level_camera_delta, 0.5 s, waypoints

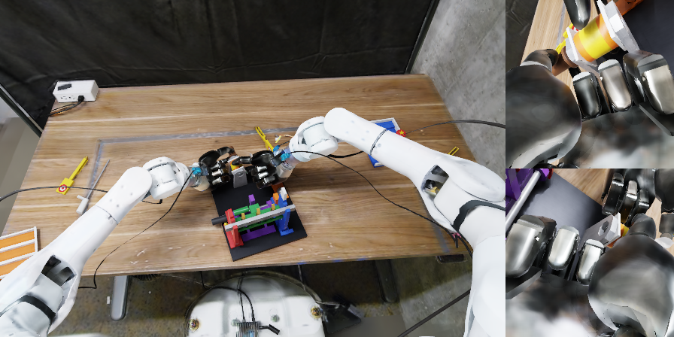R -42 794 526, -96 26 -6, -25 -96 -8, 57, tips -24 -133 241, -23 -201 242, 3 -143 142, 23 -147 143, 40 -148 124. L -64 795 587, 82 0 57, 1 100 -2, 18, tips -41 153 230, -41 180 230, -19 151 138, 1 153 133, 18 163 120. Camera 875, 0 83 55, 100 0 0

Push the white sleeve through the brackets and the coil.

R500500500500500500502t500499500i500501500m500500500r500500500 L505502492500500500482t500499500m500500500
